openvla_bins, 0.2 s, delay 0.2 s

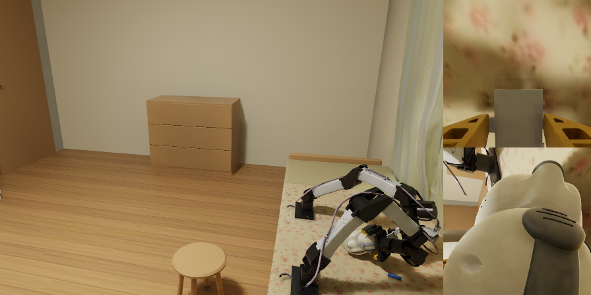R 637 409 1385, -36 14 92, 37 93 0, 88. L 857 441 1405, 20 98 4, -79 18 -59, 40. Camera 900, 0 -95 -30

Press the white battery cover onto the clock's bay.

128 128 128 128 128 129 218 129 128 128 127 128 128 92
